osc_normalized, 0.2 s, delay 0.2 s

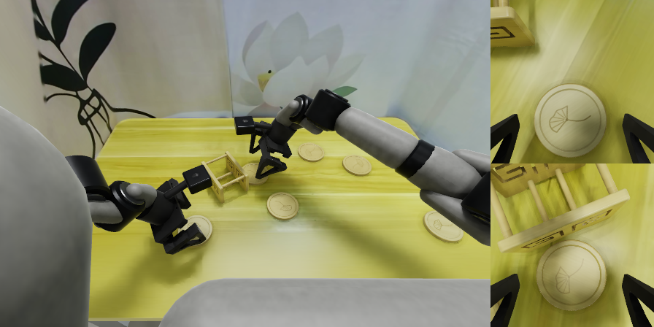R 501 35 50, -8 49 -87, 99 16 0, 89. L 329 175 45, 23 -45 -86, -88 -47 0, 89. Base. Camera 63 60 499, 69 1 -72, 1 -100 0

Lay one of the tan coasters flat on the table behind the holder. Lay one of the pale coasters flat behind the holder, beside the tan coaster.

[-0.003, 0.001, -0.027, 0.000, 0.000, 0.000, -0.98, -0.001, 0.001, -0.015, 0.000, 0.000, 0.000, -0.98, 0.000, 0.000, 0.000]
